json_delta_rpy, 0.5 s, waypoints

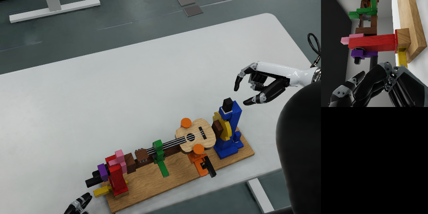R 398 -128 232, -12 96 -26, 99 12 -1, 35, tips -46 121 179, -51 177 197, -52 124 145, -72 130 134, -91 136 124. L 313 260 83, 85 -50 18, 20 0 -98, 36, tips 52 109 185, 55 181 196, 55 125 144, 76 130 135, 96 133 126. Camera -14 172 858, 56 -15 -82, -26 -97 0

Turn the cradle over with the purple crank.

{"right": {"position": {"x": -1.3, "y": 4.2, "z": 0.9}, "rotation": {"roll": -0.2, "pitch": 0.1, "yaw": 0.3}, "grip": 0.44, "thumb": {"thumb_x": 0.1, "thumb_y": 1.4, "thumb_z": -0.5}, "index": {"index_x": 0.0, "index_y": -0.2, "index_z": 0.0}, "ring": {"ring_x": 0.0, "ring_y": 0.0, "ring_z": -0.1}}, "left": {"position": {"x": 2.7, "y": 3.6, "z": -0.9}, "rotation": {"roll": 0.1, "pitch": -0.1, "yaw": 0.1}, "grip": 0.45, "thumb": {"thumb_x": 0.1, "thumb_y": 1.0, "thumb_z": 0.0}, "index": {"index_x": 0.0, "index_y": -0.5, "index_z": 0.0}}}
